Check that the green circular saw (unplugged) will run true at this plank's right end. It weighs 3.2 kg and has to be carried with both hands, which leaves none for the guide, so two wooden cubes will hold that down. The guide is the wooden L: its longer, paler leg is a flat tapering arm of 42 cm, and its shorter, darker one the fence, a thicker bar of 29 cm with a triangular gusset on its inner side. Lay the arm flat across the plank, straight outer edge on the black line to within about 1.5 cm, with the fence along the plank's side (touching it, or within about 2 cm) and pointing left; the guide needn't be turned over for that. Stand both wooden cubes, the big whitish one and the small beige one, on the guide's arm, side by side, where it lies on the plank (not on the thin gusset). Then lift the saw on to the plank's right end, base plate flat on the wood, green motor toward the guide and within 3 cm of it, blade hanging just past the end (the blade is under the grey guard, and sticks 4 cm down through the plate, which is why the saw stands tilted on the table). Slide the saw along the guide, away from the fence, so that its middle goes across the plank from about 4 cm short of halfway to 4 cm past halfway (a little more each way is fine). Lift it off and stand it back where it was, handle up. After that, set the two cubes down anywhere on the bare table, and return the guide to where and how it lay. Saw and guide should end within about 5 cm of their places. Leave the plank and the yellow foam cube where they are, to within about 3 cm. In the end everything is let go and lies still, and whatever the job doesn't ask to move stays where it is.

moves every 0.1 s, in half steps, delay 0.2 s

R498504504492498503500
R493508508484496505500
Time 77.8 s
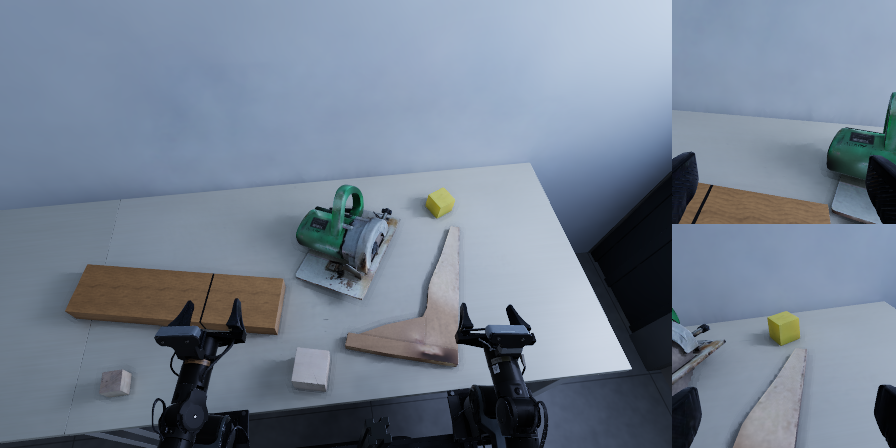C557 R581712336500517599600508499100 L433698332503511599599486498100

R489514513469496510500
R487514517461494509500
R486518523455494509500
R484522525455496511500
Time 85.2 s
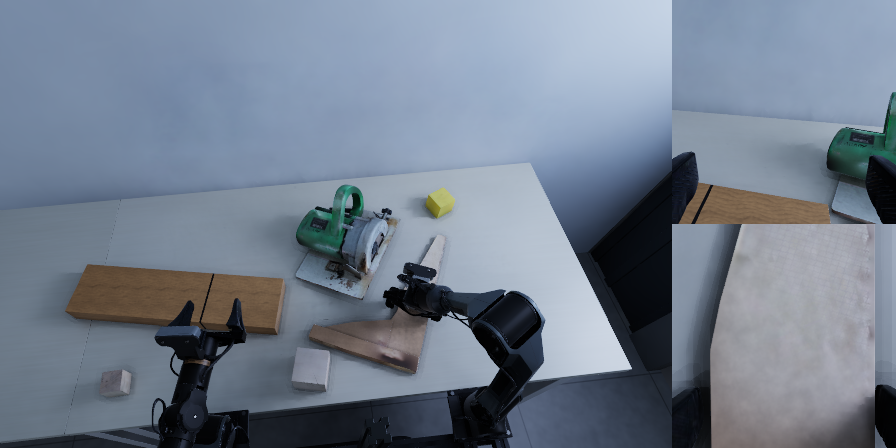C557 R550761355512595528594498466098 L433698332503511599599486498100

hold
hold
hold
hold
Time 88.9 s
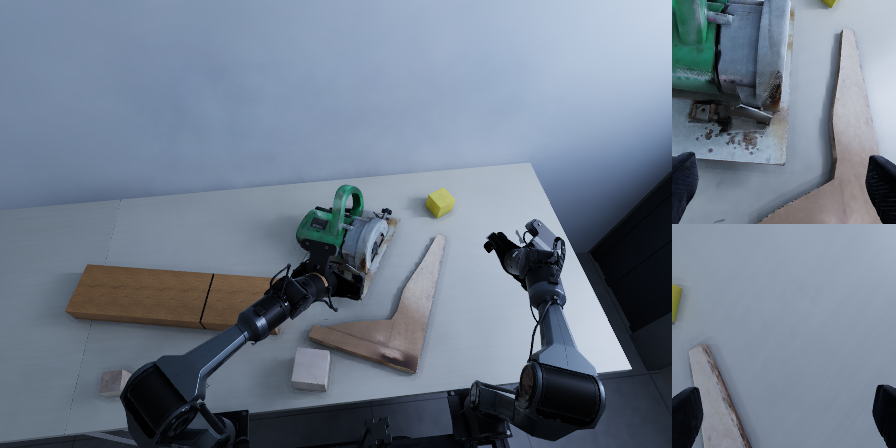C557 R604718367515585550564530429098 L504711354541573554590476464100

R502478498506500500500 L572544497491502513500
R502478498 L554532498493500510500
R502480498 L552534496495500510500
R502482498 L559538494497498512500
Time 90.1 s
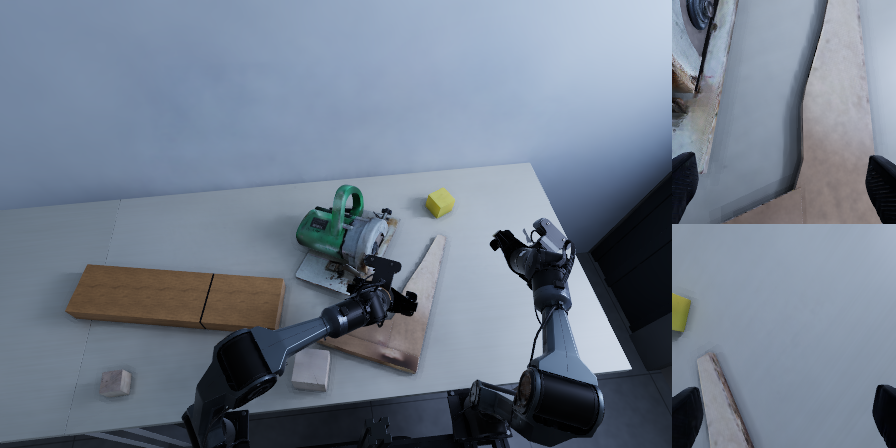C557 R605715367515584553564532430098 L531733350526583549594491466100

L547536483507496509500
L543534483505498508500
L531522488506498506500
L523516492504498504500
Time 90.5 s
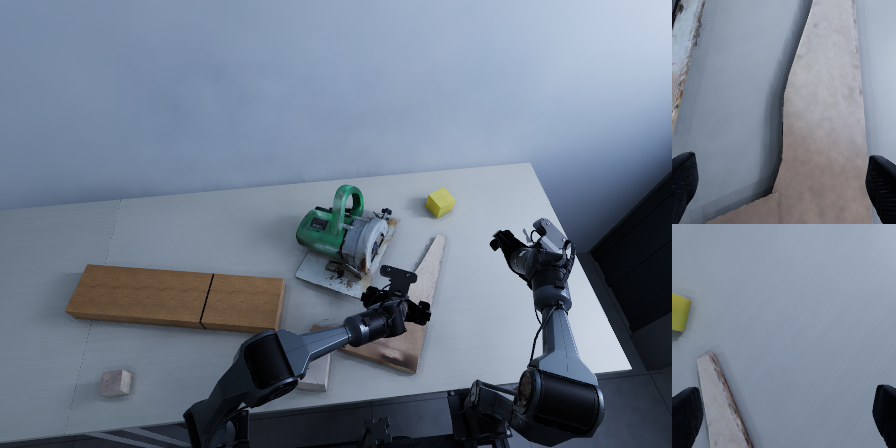C557 R605715367515584553564532430098 L538740348521583552594496467100

L519514491504498502500
L519512491504498502500
L517510491
L515508491504498502500
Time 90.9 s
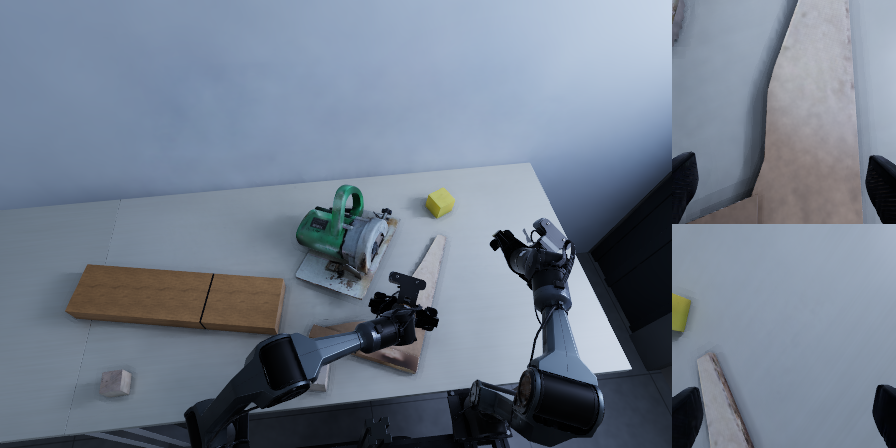C557 R605715367515584553564532430098 L542743347519583553595498468100

L513508493
L513508493506498502500
L513506493
L510502495
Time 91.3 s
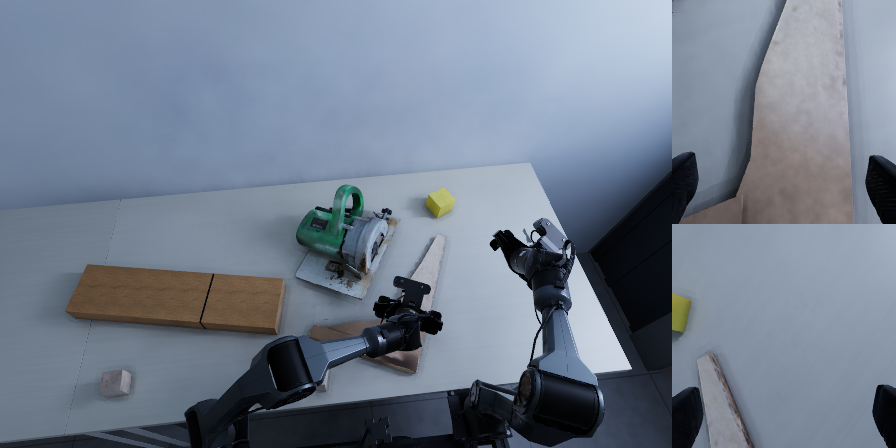C557 R605715367515584553564532430098 L544745346519582554595499469100

L506498496
L502496498
L502496498
L502496498
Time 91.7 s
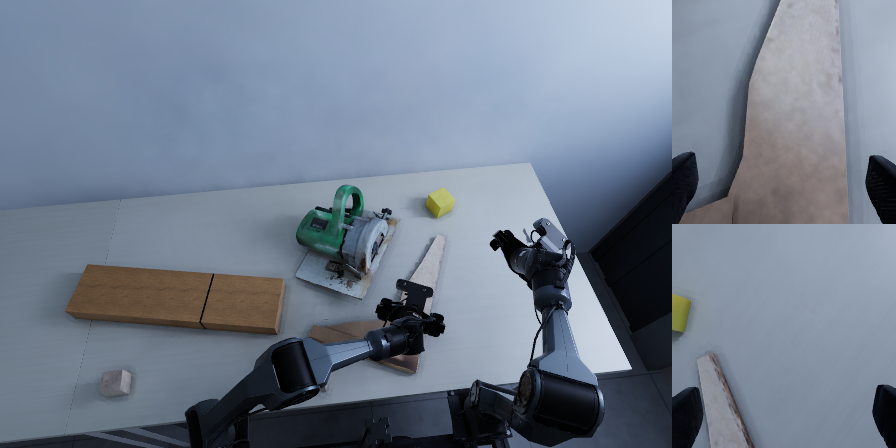C557 R605715367515584553564532430098 L545746345518582555595500469100

L502496498
hold
hold
hold
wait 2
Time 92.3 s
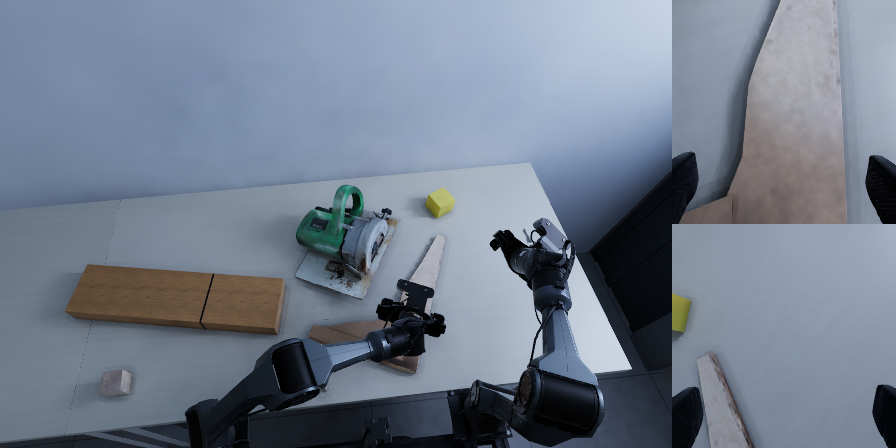C557 R605715367515584553564532430098 L545745345518581556595501469100

L509522515
L516542527
L519562540
L518570549500500502500
L517558545
L513546537
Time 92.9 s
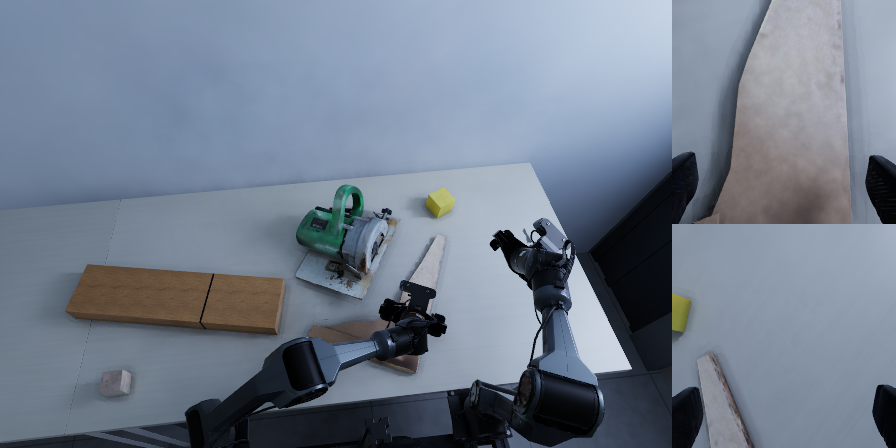C557 R605715367515584553564532430098 L547754349515582555595503469100

L508534521
L507526513
L505514508
L504508506
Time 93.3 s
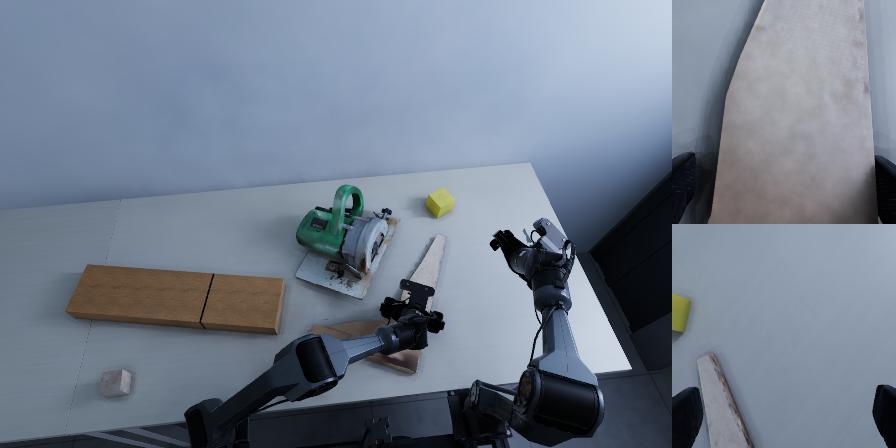C557 R605715367515584553564532430098 L548761353515582556595503469100

L502508504498502498460
L500508504498502498460
L498508504498502498460
L498508504498500498460
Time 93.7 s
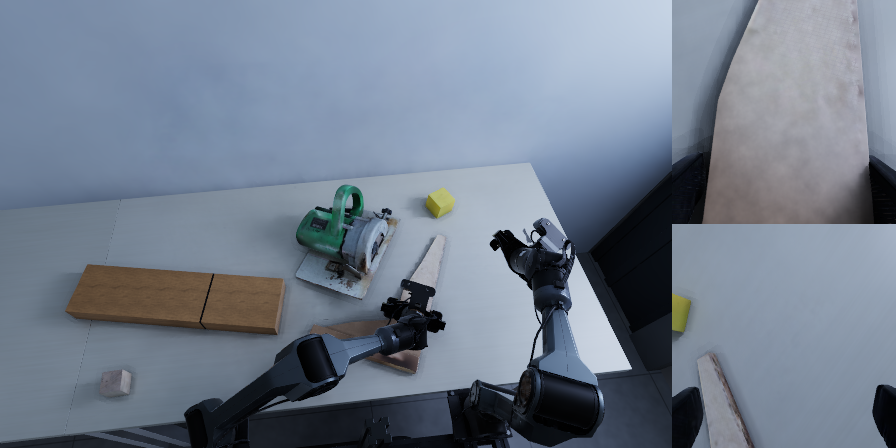C557 R605715367515584553564532430098 L549761353516581556595503469091

L498508504498502498460
L500478504
L500450504
L498406504
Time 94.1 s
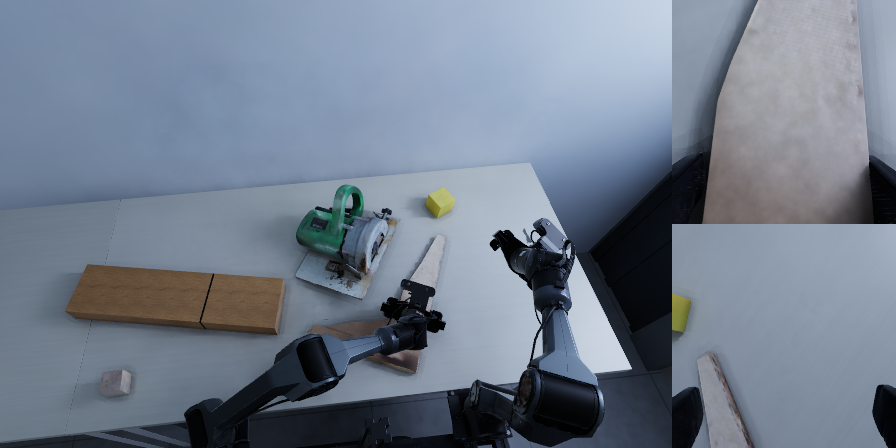C557 R605715367515584553564532430098 L549761353517581556595502468091

L500364504
L504324504
L510346505506500494490
L508344505506500494490
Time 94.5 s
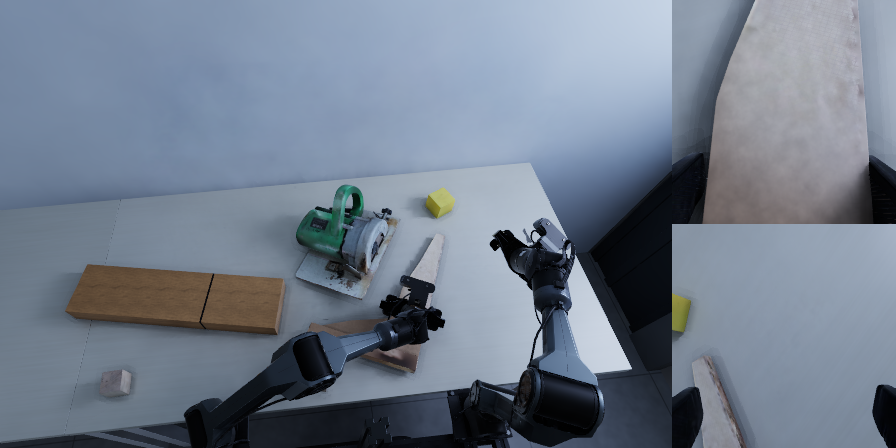C557 R605715367515584553564532430098 L548753353515584553595503469091

L504388502504500496490
L500420500
L498442500
L500452500504502494490
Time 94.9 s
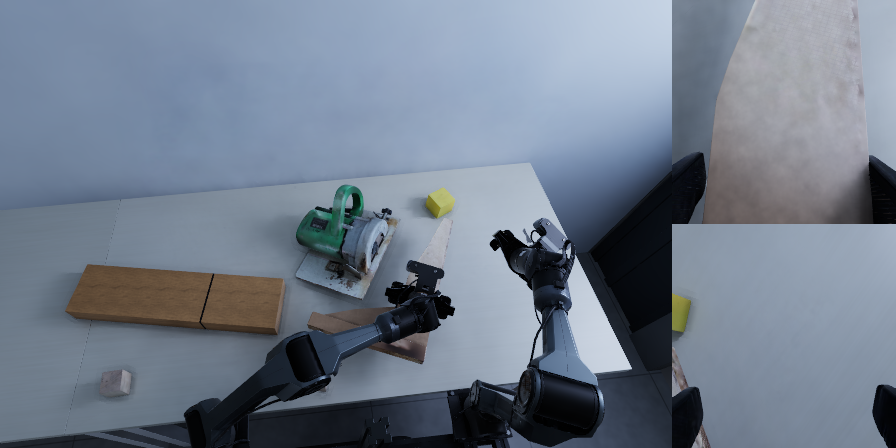C557 R605715367515584553564532430098 L549739353514583553595503469091

L502450502504502494490
L502450502506502494490
L504456502504502494490
L504468502
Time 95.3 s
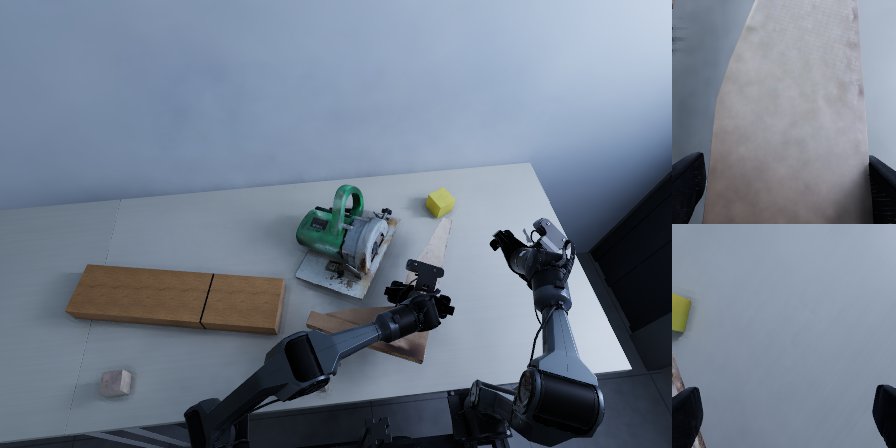C557 R605715367515584553564532430098 L549737353515583553595503469091

L502482502
L500496500
hold
hold
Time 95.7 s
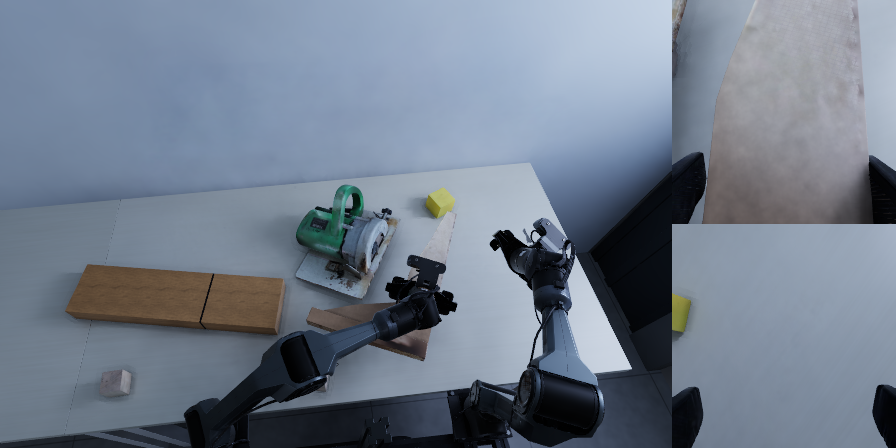C557 R605715367515584553564532430098 L550733353517582554595501468091

hold
L494456502
L488410501
L454390505502498500490
L421390508502496500490
L407422511
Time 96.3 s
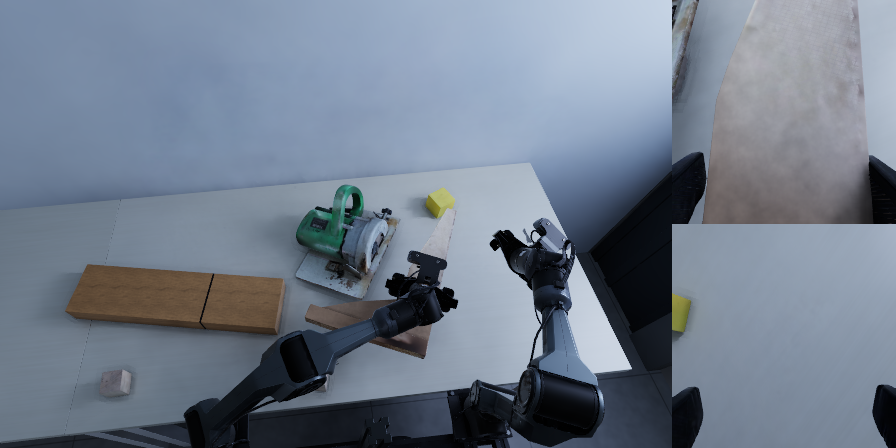C557 R605715367515584553564532430098 L548723354516582554595502468091

L405458513500494502490
L411482511
L445494506
L449488506500500498490
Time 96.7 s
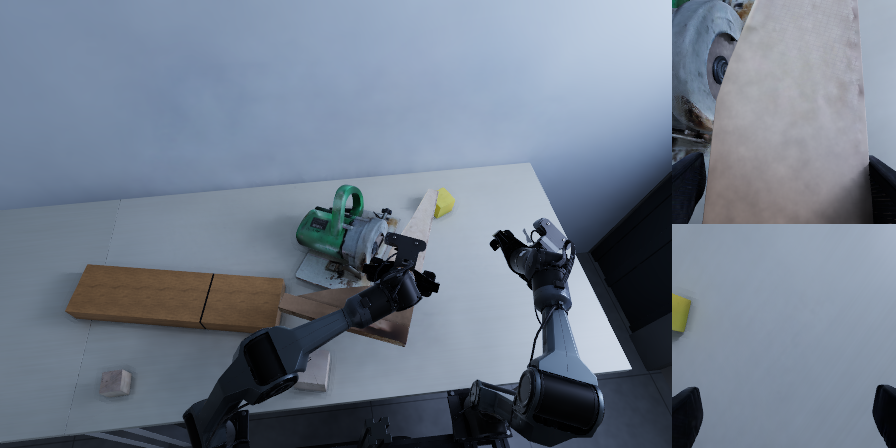C557 R605715367515584553564532430098 L531711356513582555596503473091

L445482508
L431478509500500496490
L449484510
L447484510
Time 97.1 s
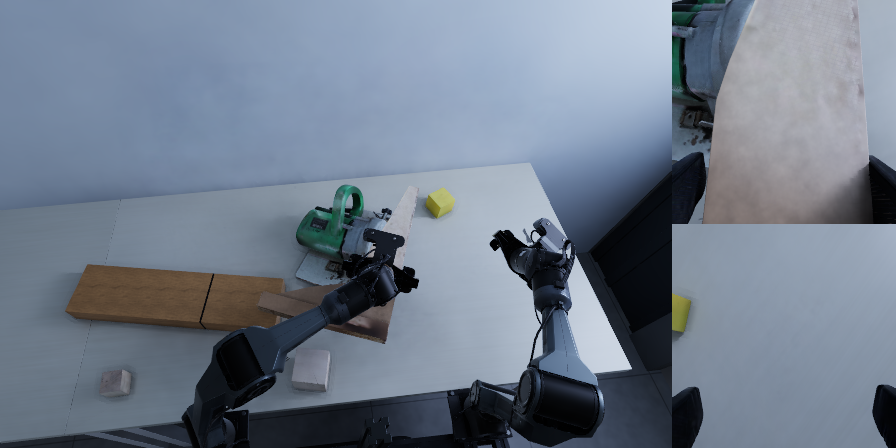C557 R605715367515584553564532430098 L520708357513583555596503474091

L443484508502500496490
L433484507
L449488508
L447490510500500498490
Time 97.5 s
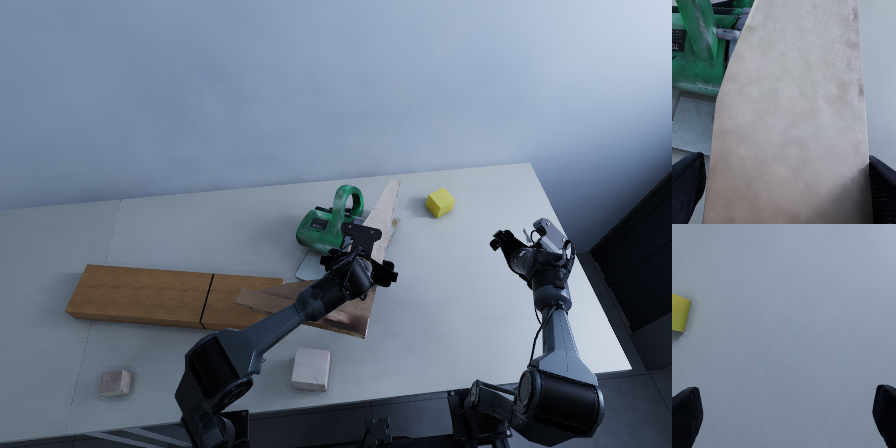C557 R605715367515584553564532430098 L509704358512582555597502476091

L443492510500500498490
L431494511500500498490
L449496510
L447498512502500496490
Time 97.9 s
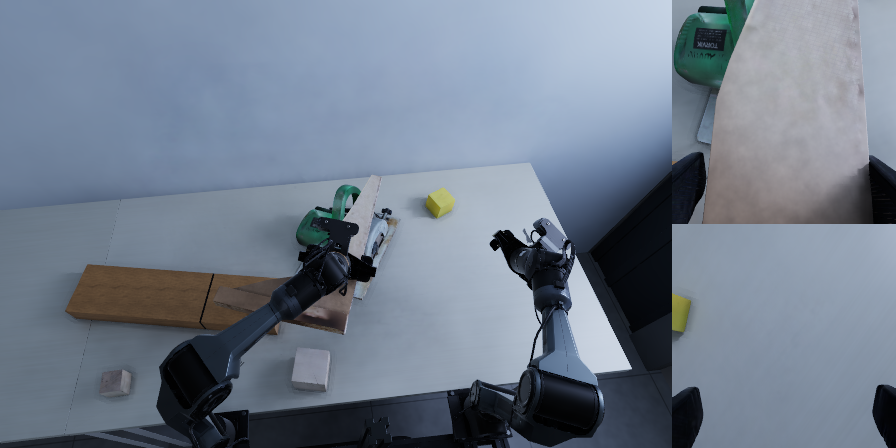C557 R605715367515584553564532430098 L497701359511583555597502477091

L441500512
L433502511502500496490
L449502512
L449506512
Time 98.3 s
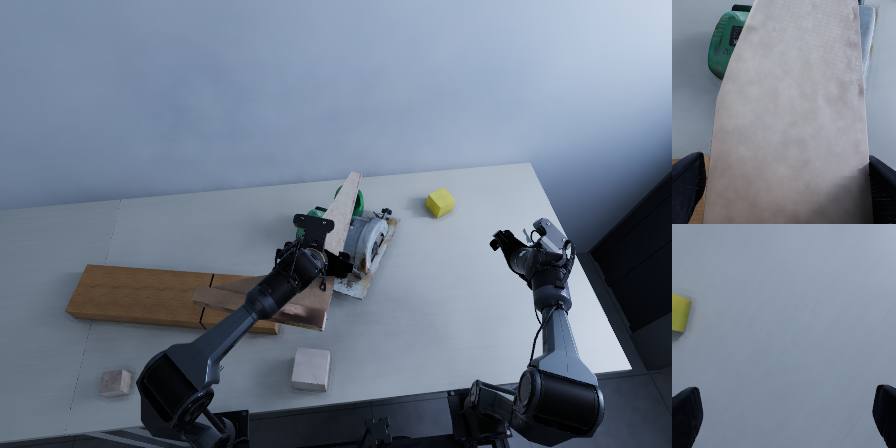C557 R605715367515584553564532430098 L485700360511582556598501479091

L443510514502500496490
L433514515
L451512514502500498490
L451514514502500498490
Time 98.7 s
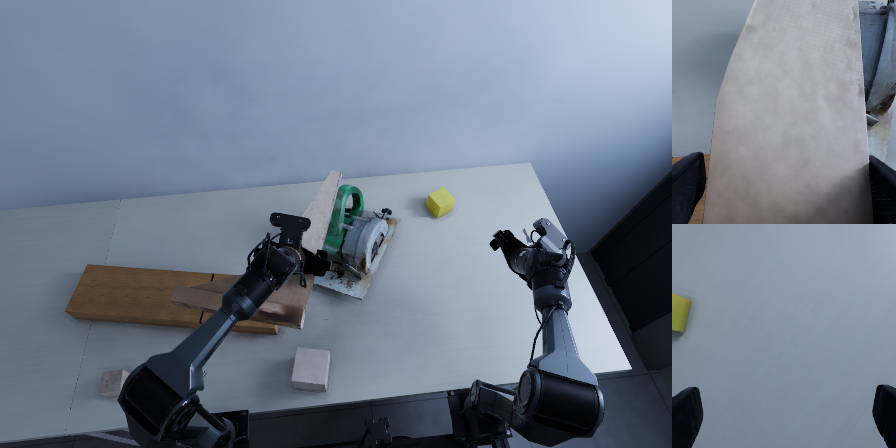C557 R605715367515584553564532430098 L474701361510583556598501481091

L447518516
L433522517502498496490
L451518516
L451520516
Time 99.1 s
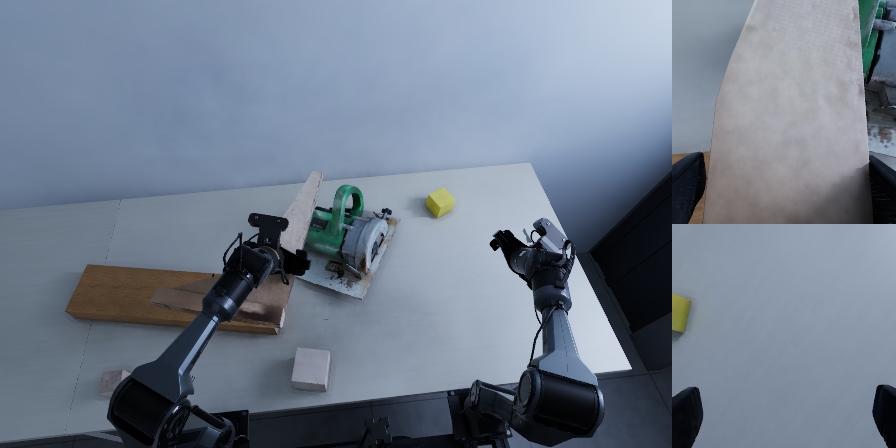C557 R605715367515584553564532430098 L462703362509583555598501482091

L447524518504500494490
L436528519506500494490
L453522517504500496490
L454524519506500496490
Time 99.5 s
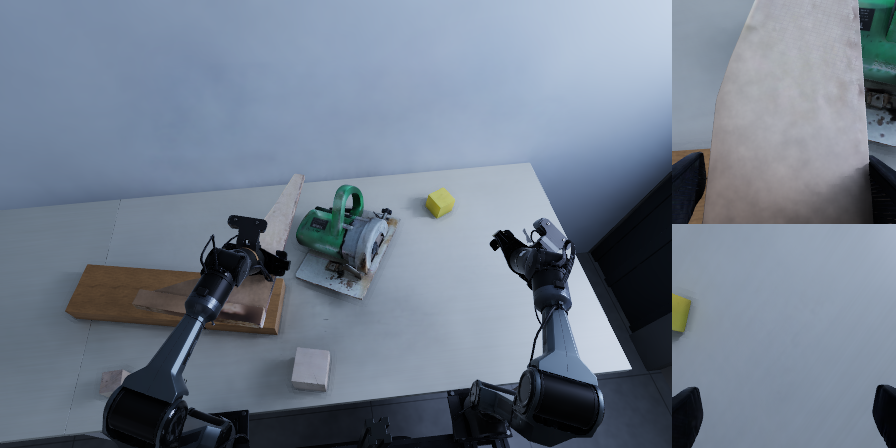C557 R605715367515584553564532430098 L451707363508583555599501484091

L448528520506498496490
L436536521506498496490
L451528518506498496490
L450530520504498496490
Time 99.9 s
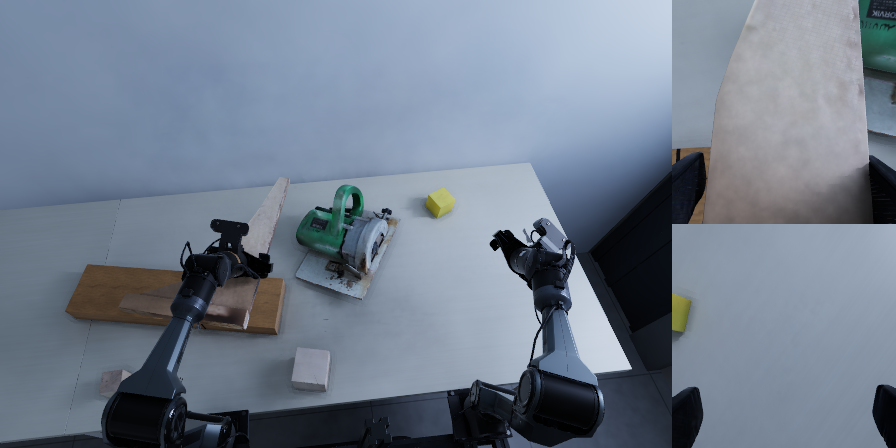C557 R605715367515584553564532430098 L441712364508583555599500485091

L444536524504496496490
L434544525504496496490
L448538522504496498490
L448540520504496498490
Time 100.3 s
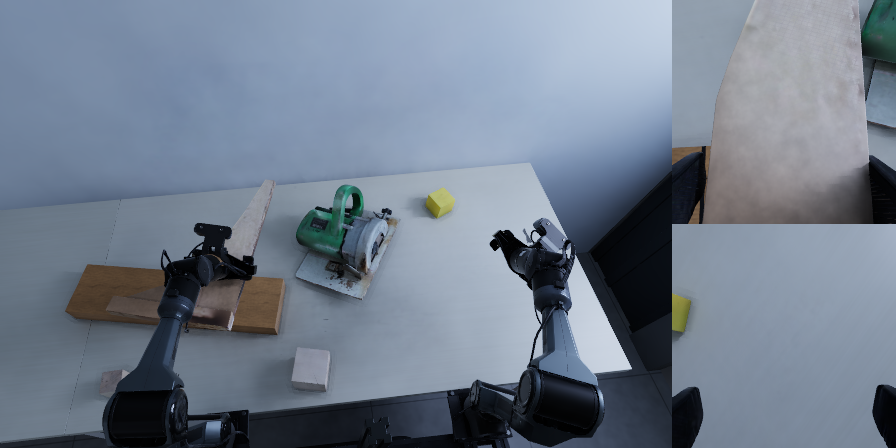C557 R605715367515584553564532430098 L432716365509583556599499485091

L442542522504496498490
L428548523504494496490
L442538520504494498490
L442538520504494498490
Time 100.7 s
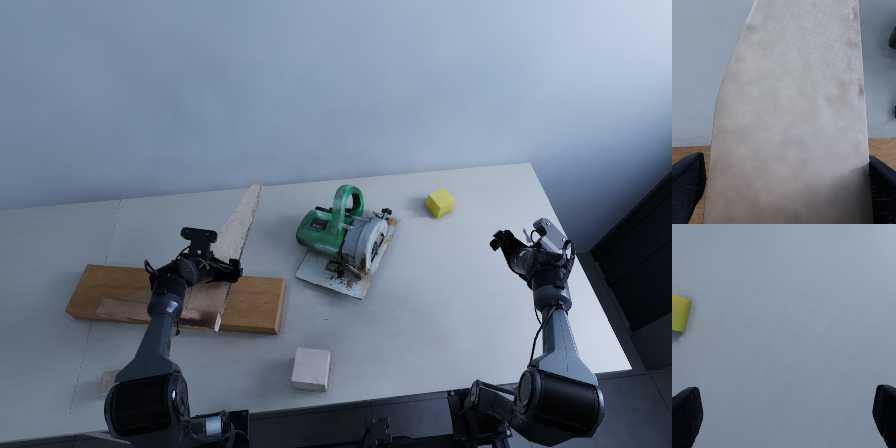C557 R605715367515584553564532430098 L422722366509582556599499486091

L438542519504494498490
L426548521502494498490
L441538518502492498490
L449540516502492498490
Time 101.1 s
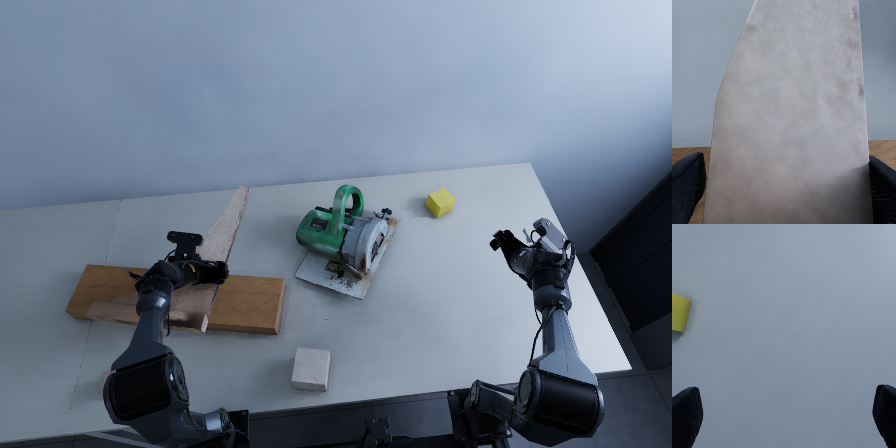C557 R605715367515584553564532430098 L413728368509582557599498487091

L454538519504494498490
L456538519504494500490
L457536517504492500490
L463530515504492500490
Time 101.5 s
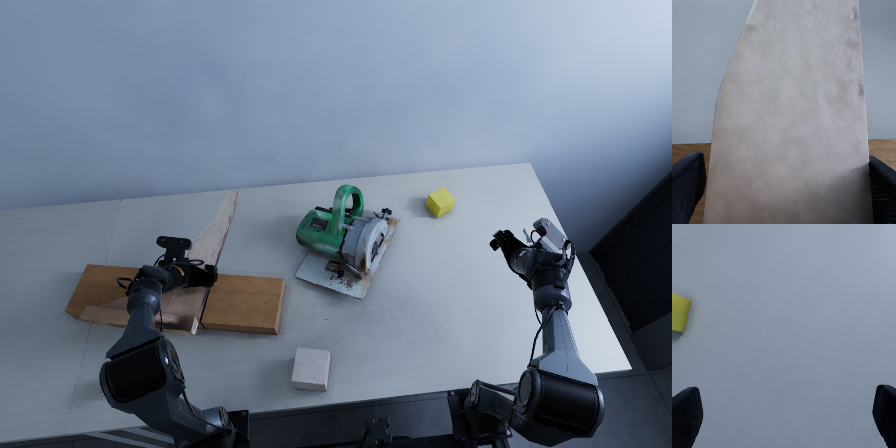C557 R605715367515584553564532430098 L406734369509582556599497487091

L475528512504494498490
L485526511502494498490
L491528509502494498490
L494530506500494498490
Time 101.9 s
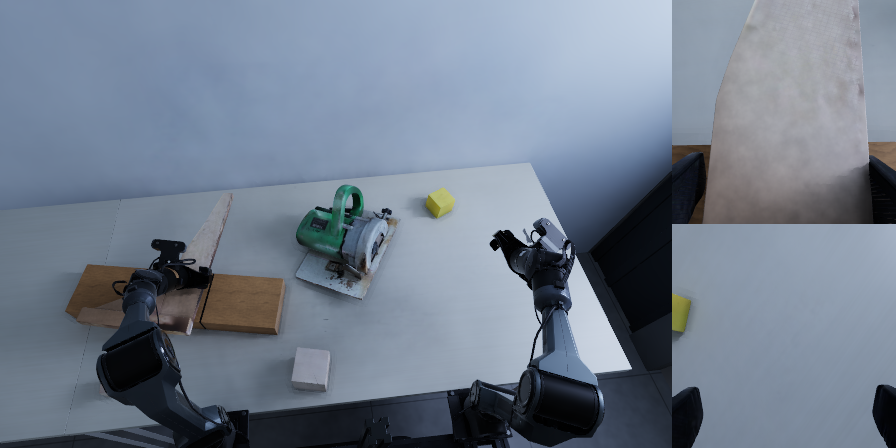C557 R605715367515584553564532430098 L402737370509581558599498488091

L494532504500494498490
L496532502498494498490
L496526502498494498490
L496522502498494498490
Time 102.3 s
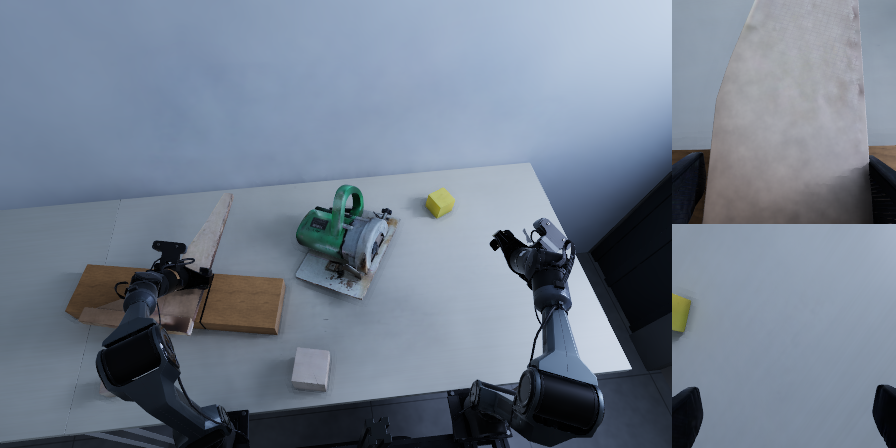C557 R605715367515584553564532430098 L402740370508581559599498488091

L496516502498494498490
L496516500498494498490
L496514500498494498490
L496514502498494498490
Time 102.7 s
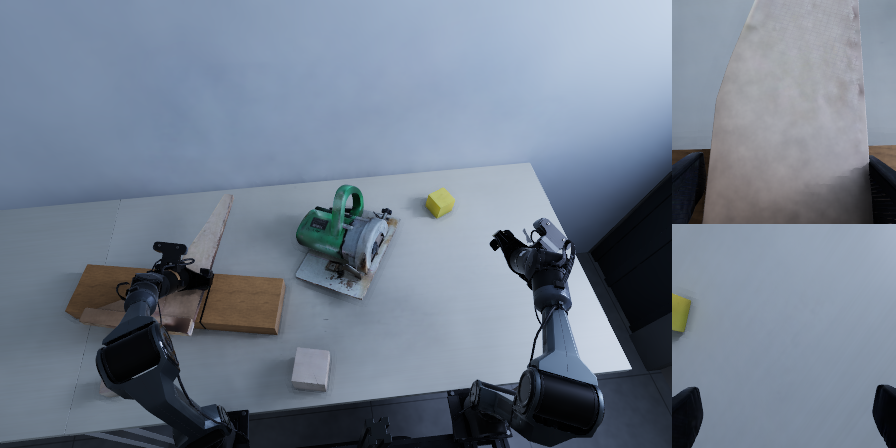C557 R605715367515584553564532430098 L402740371508581559599499488091

L498512500498494498490
L500508500
hold
hold
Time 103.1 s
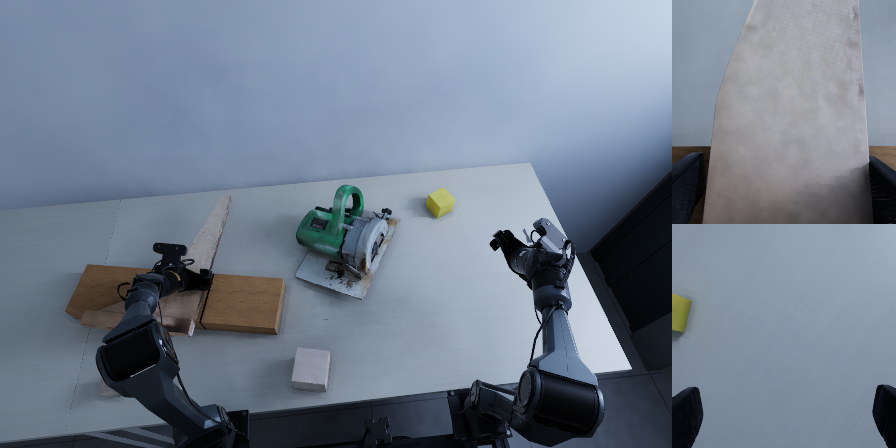C557 R605715367515584553564532430098 L401742370507581558600498490091

hold
hold
L498510498
L496518498498500500490
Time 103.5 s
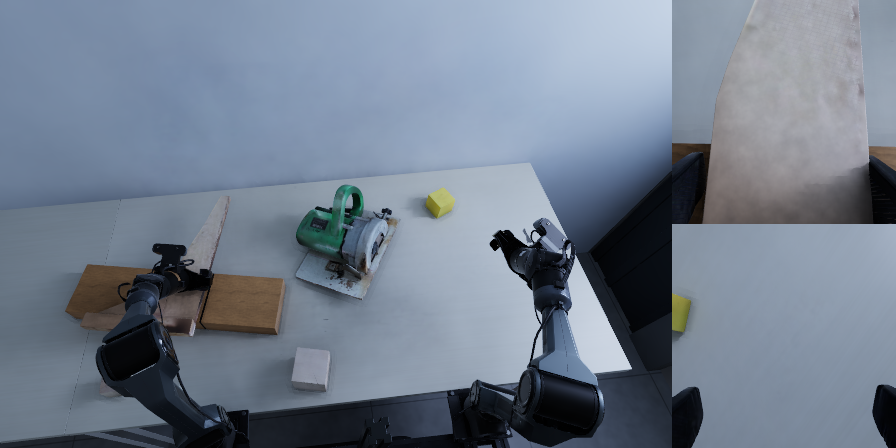C557 R605715367515584553564532430098 L401742370507581558600498491091

L494522496496500500490
L494518496
L494516498
L496514498
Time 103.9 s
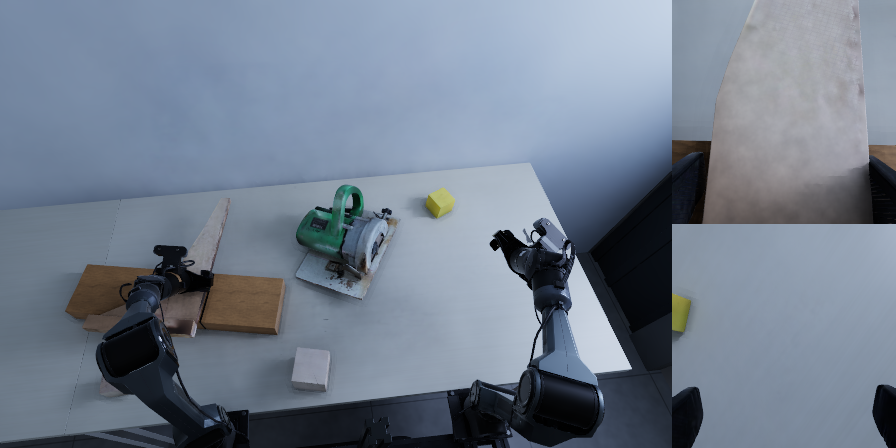C557 R605715367515584553564532430098 L401745370507582557600497492091

L496516498
L496516498
L496512498500502502514
L496506498500502502510
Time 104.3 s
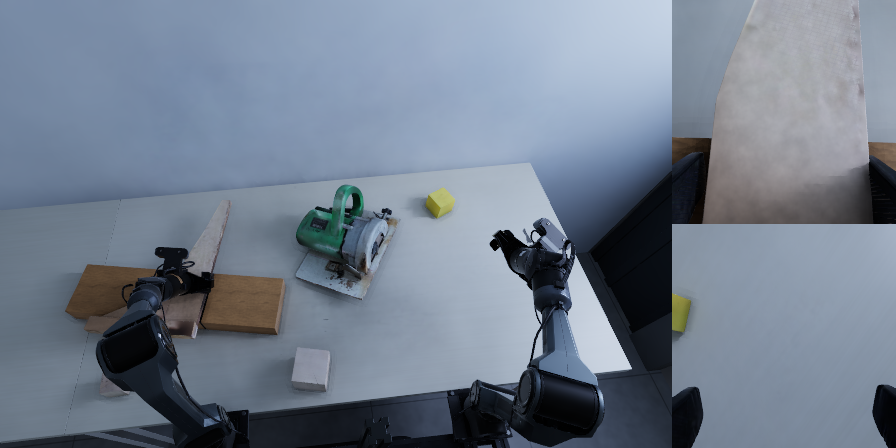C557 R605715367515584553564532430098 L401747370507582557600497492091

L498506498498502500509
L500508496
L502510494
L505512492
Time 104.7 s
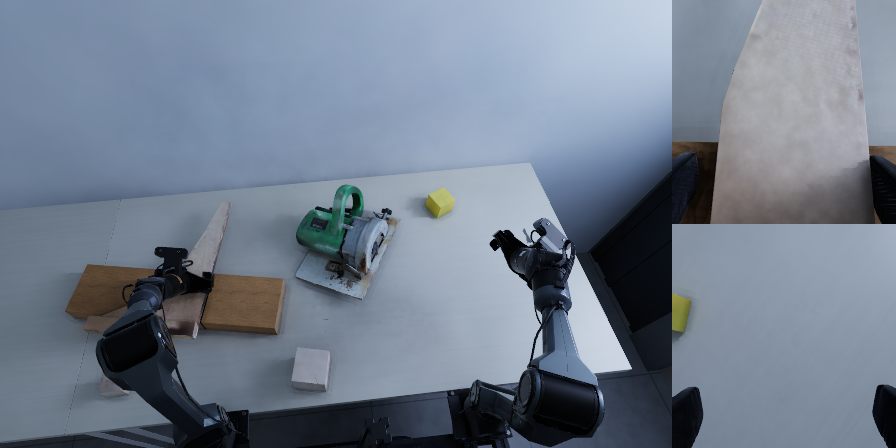C557 R605715367515584553564532430098 L400747371506581558600499492099

L505510492
L505510492
L504510494
L502508494
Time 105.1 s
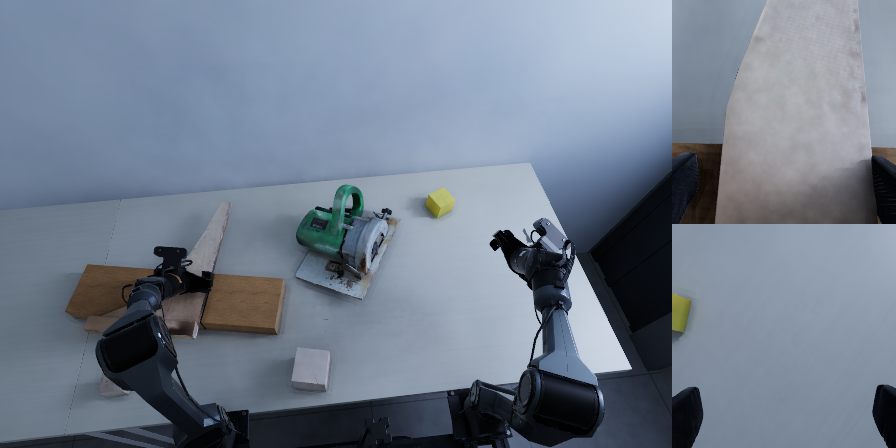C557 R605715367515584553564532430098 L399747371506581558600499492099

L502506496
L502504496
L502502496
L502502498
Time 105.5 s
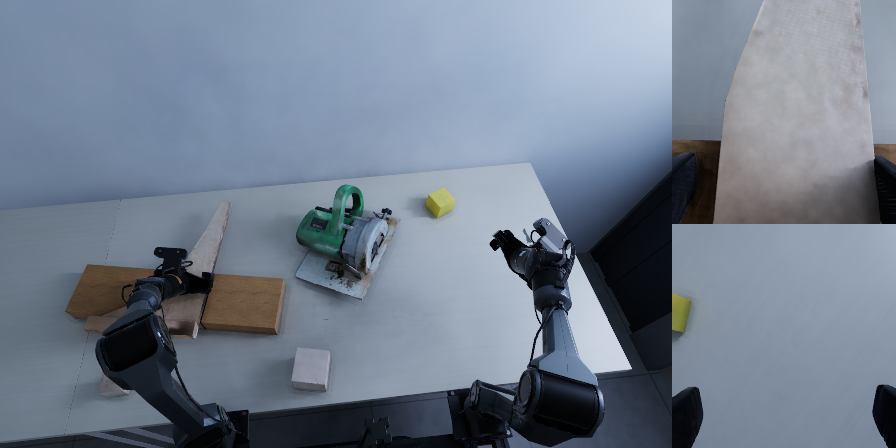C557 R605715367515584553564532430099 L399748371506582557600498492099

L502502498
L502502498
L502502498
L502502498
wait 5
L501476480
L499450462
L529430454498504496500
L557416464498506496500
L580436480496508494500
L591460493495510492500
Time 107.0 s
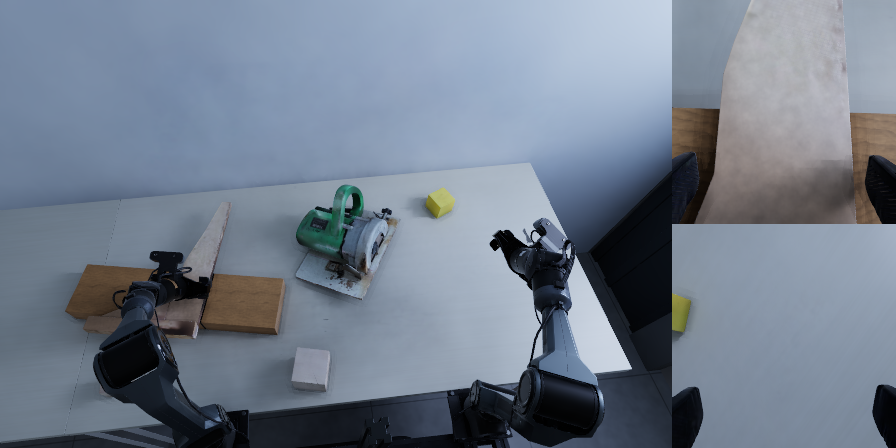C557 R605715367515584553564532430099 L403740363510583555599494491099

L592478501495510492500
L568482505496506494500
L566482503498506496500
L572480499496506496500
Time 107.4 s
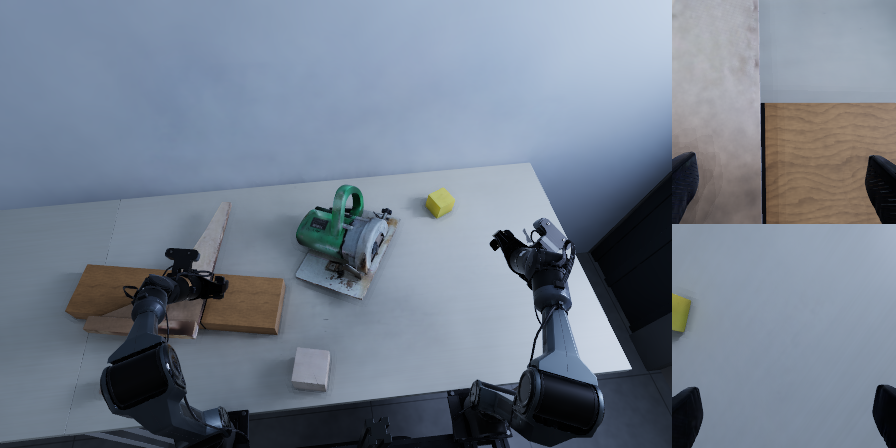C557 R605715367515584553564532430099 L417737361517586549598488487099

L585478496496508496500
L566480497498506496500
L567482493498506498500
L571482487496506498500
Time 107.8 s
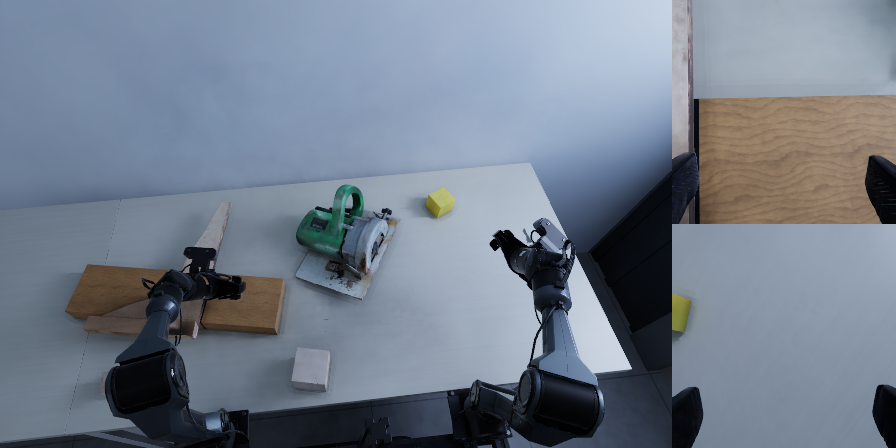C557 R605715367515584553564532430099 L429736359522587543597483484099

L584480482494506498500
L565480489496506498500
L563482483496504498500
L568482477496504500500
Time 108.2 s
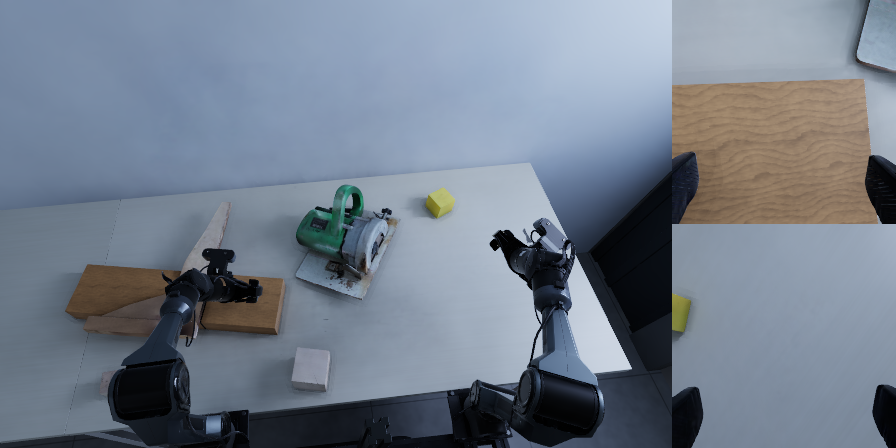C557 R605715367515584553564532430099 L440736355525590536596480483099

L578482470496504500500
L562484479498504500500
L558484472496504500500
L563484467496504502500
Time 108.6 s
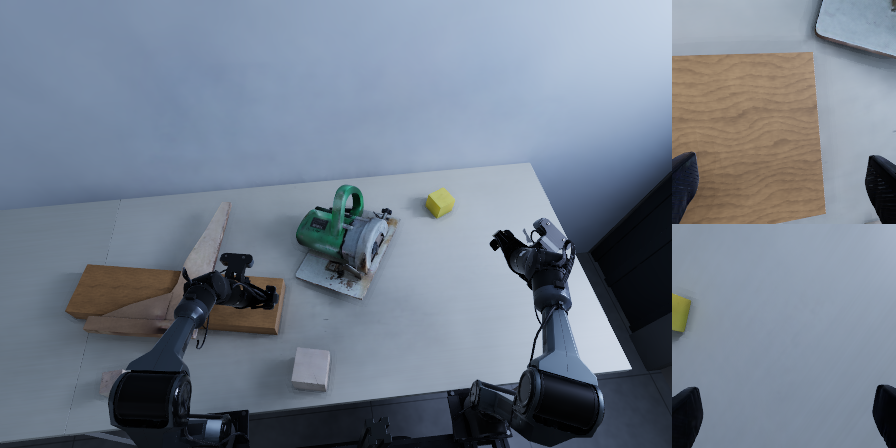C557 R605715367515584553564532430099 L451735349526592530596479482099

L571486457494504504500
L557486468
L553488464498502504500
L555488456498500504500
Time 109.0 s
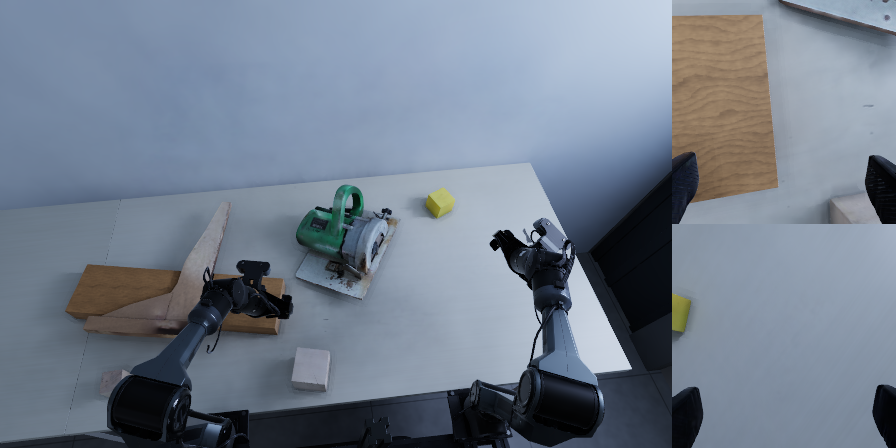C557 R605715367515584553564532430099 L460735342524594523596480482099

L562490444496500506500
L549488460
L545490455500500506500
L546490447501500508500
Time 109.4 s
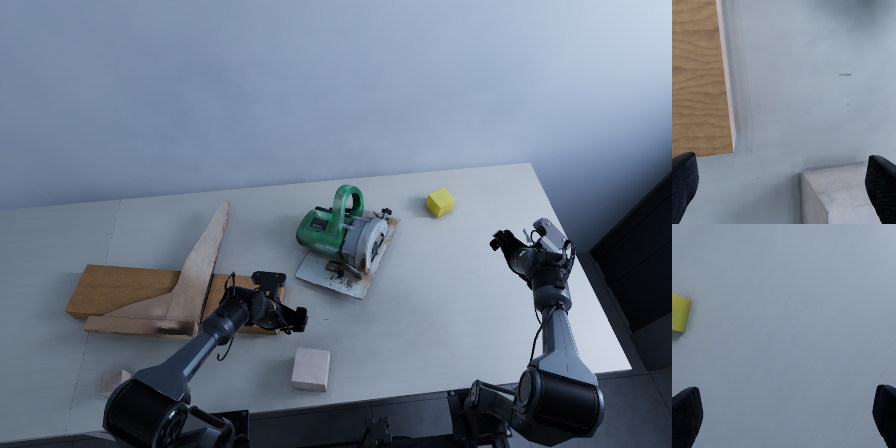C557 R605715367515584553564532430099 L467736333519597518597484483099

L551492436501498510500
L540490453504498506500
L538490451508496507500
L536490445512496507500
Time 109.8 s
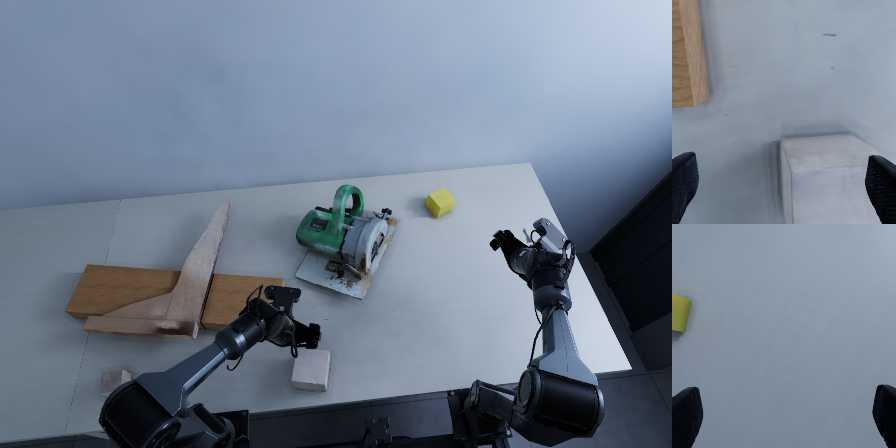C557 R605715367515584553564532430099 L473736323511598515598491485099

L537488441512496507500
L532488450512496505500
L524488468508498501500
L524488474510498497500
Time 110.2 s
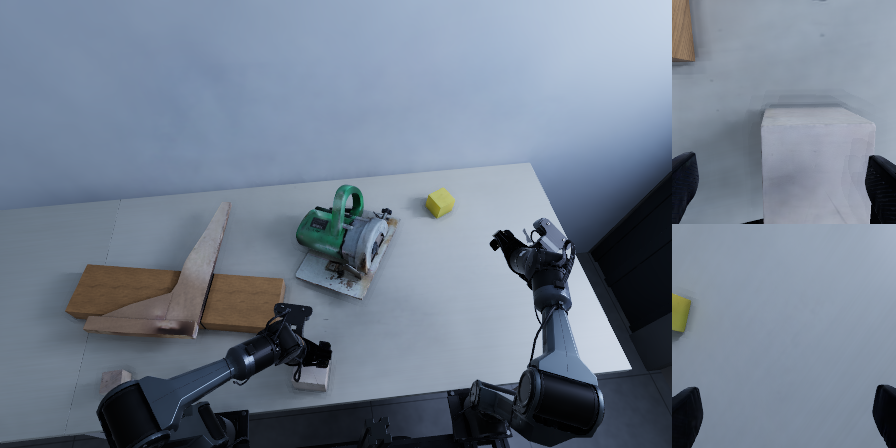C557 R605715367515584553564532430099 L477736314504598520599499487099

L522486476512500497500
L522486476512500495500
L520486479510500495500
L519486483508500495500
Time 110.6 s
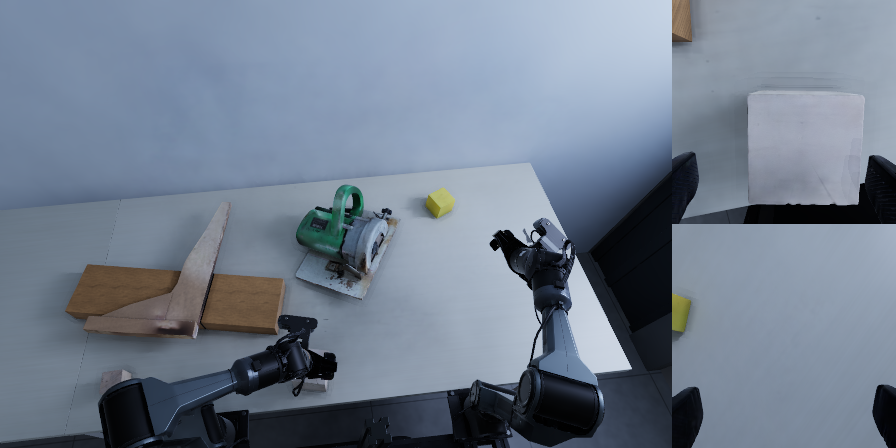C557 R605715367515584553564532430099 L479736309501597524599501489099

L519486483508500495500
L519486483508502495500
L519486483508502495500
L517488489506502494500
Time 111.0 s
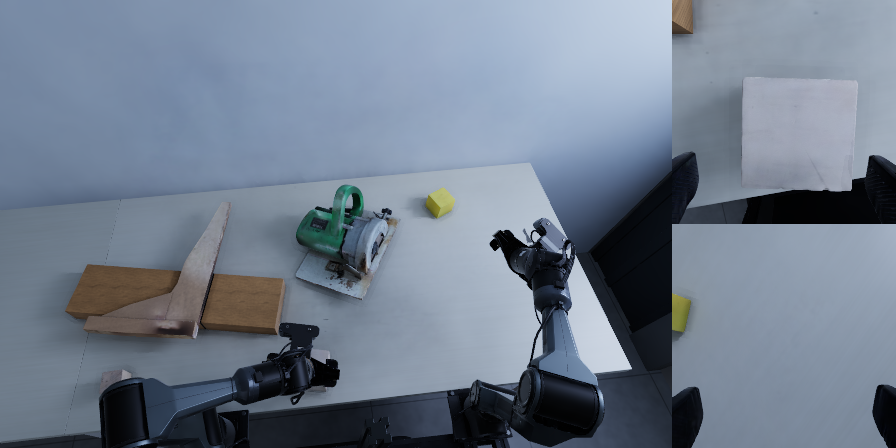C557 R605715367515584553564532430099 L480735306500596528600502491099

L515490493504502494500
L514490497502504494500
L512490497502504494500
L512490497502504494500
